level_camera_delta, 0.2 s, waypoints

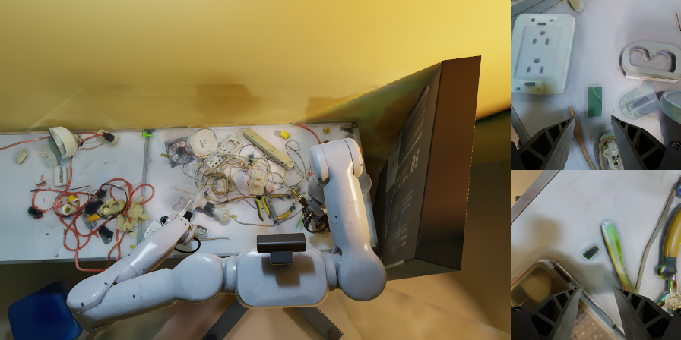R 209 1290 212, -3 100 -9, -74 4 67, 30. L -316 1273 162, -23 97 12, 47 0 88, 35. Camera 1341, -1 95 31, 100 2 0

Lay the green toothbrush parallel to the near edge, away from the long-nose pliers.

R486502515506476499501 L500500500500500500501
